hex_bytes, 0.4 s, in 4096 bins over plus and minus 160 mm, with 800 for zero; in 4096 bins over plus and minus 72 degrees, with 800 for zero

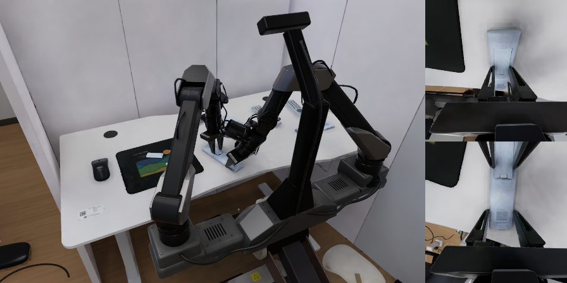R 73 676 806, -35 87 35, 73 1 69, 49. L 14 663 869, 9 99 -8, 74 -1 68, 27. Camera 694, 0 59 81, 100 0 0

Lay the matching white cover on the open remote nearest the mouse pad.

8008008008008008009BC7EA7FA7AC8047FD8008B2
